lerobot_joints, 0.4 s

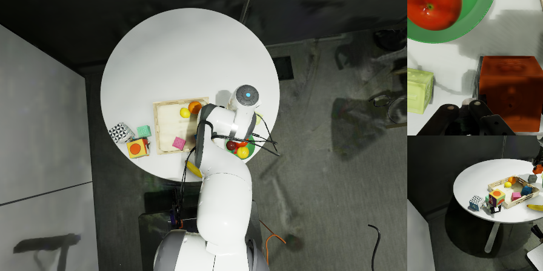R joints -12 36 -8 -102 6 138 -1, 625 -226 144, 0 -2 -100, 37 93 -1, 53. Camera 465 -69 1020, 10 -2 -100, -11 -99 1
{"j1.pos": -12.2, "j2.pos": 36.0, "j3.pos": -8.1, "j4.pos": -101.9, "j5.pos": 5.8, "j6.pos": 138.3, "j7.pos": -0.8, "grip.pos": 59}

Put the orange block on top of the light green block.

{"j1.pos": -17.2, "j2.pos": 39.9, "j3.pos": -8.9, "j4.pos": -94.7, "j5.pos": 7.7, "j6.pos": 134.2, "j7.pos": -2.7, "grip.pos": 14}
